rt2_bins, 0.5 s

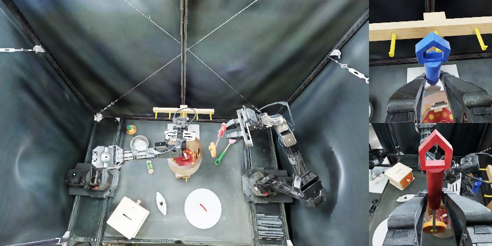R 117 -167 511, -15 93 -34, 99 16 -2, 17. L 251 7 285, 84 -2 -55, -3 -100 0, 17. Camera -204 -17 1252, 44 0 -90, 3 -100 1

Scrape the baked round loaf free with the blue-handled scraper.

0 129 128 128 128 128 128 255 132 119 98 128 130 131 255
